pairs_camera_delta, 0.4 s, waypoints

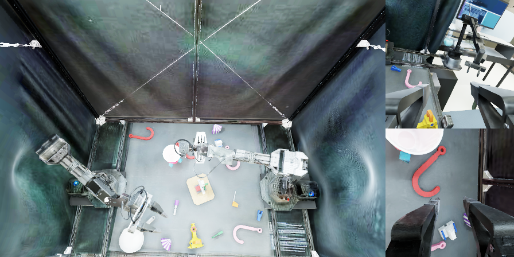R 9 88 1136, -34 -4 94, 5 -100 -2, 29. L -116 364 835, 91 41 -3, -32 65 -69, 52. Camera 1240, 1 -44 -90

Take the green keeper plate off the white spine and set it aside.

R: position x=+4 y=-45 z=+38 rotation rx=+6.7 ry=-19.6 rz=+1.2 grip=-1 | L: position x=+31 y=-22 z=+90 rotation rx=+9.0 ry=-11.8 rz=-14.8 grip=+1
